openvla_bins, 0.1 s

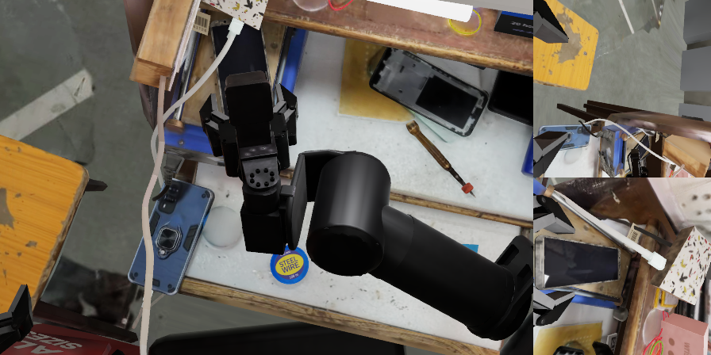R -26 -103 862, -12 -66 74, 99 -15 3, 78. L -324 111 758, 13 -67 73, 99 14 -4, 107. Camera 995, 0 -18 -98

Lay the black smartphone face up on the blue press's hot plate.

128 128 128 128 128 128 197 128 128 128 128 128 128 255
